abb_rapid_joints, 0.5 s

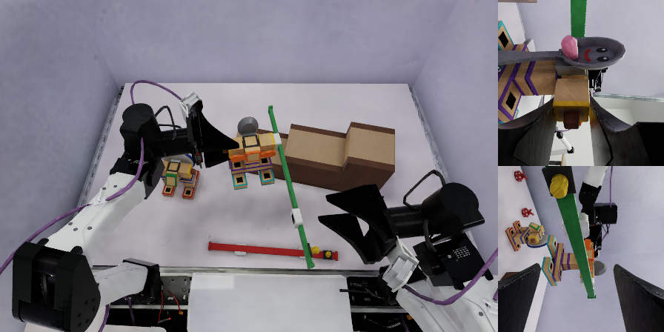R joints 17 24 31 -5 -81 -81, 97 -107 309, -12 99 0, 11 1 99, 79. L joints -13 70 46 21 67 -87, 244 79 311, 18 -98 -2, 0 -2 100, 31. Camera -110 32 836, 51 2 -86, 1 -100 -2
T_ROB_R: MoveAbsJ [16.9,23.9,30.8,-4.9,-80.9,-81.2], vmax, fine, tool0;
T_ROB_R: g_MoveTo 78.9;
T_ROB_L: MoveAbsJ [-13.1,69.9,45.9,21.4,67.1,-87.2], vmax, fine, tool0;
T_ROB_L: g_MoveTo 31.0;

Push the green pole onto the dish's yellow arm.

T_ROB_R: MoveAbsJ [26.0,21.1,29.7,-7.3,-72.3,-88.2], vmax, fine, tool0;
T_ROB_R: g_MoveTo 79.8;
T_ROB_L: MoveAbsJ [-12.5,70.1,45.6,21.1,68.6,-86.6], vmax, fine, tool0;
T_ROB_L: g_MoveTo 0.0;
